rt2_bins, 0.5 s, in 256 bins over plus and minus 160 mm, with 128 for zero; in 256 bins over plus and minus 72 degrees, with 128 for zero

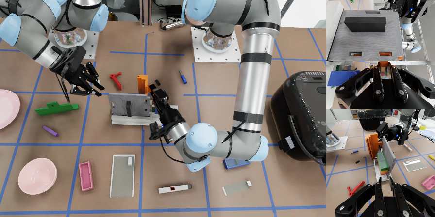R 401 -163 162, 17 63 -75, 97 -25 1, 27. L 397 32 166, -88 -47 0, 0 0 100, 29. Camera 826 17 823, -47 7 -88, 2 100 7

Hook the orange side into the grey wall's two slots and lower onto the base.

0 128 128 128 128 128 128 175 134 128 128 128 128 128 254
